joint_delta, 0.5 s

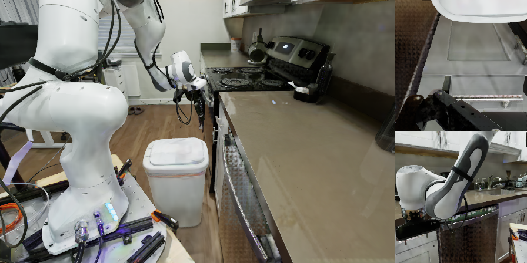R joints 48 28 -23 -119 -17 154 80, 586 226 -84, 27 -21 -94, 59 80 0, 87. Camera -27 -492 350, 55 68 -49, 78 -63 0

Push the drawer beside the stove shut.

done
